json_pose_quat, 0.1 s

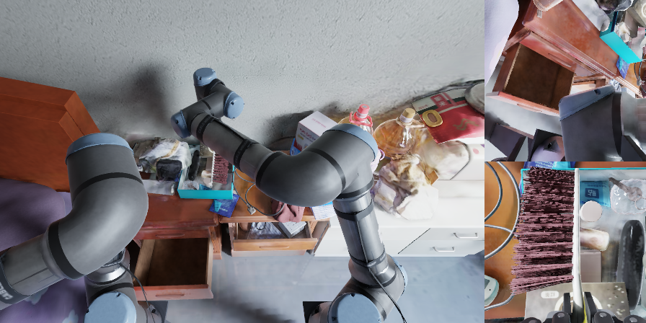R 623 90 554, 0 0 -100, 3 100 0, 16. L 81 508 640, 43 -49 -76, 25 -74 62, 88. Camera -98 -43 1299, 64 2 -77, 1 -100 -2
{"right": {"position": [0.623, 0.090, 0.554], "rotation": [0.001, 0.016, 1.000, 0.000], "gripper": 0.016}, "left": {"position": [0.081, 0.508, 0.640], "rotation": [0.304, 0.917, 0.193, 0.171], "gripper": 0.088}}

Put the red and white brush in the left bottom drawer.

{"right": {"position": [0.590, 0.110, 0.552], "rotation": [0.010, 0.039, 0.999, 0.005], "gripper": 0.000}}
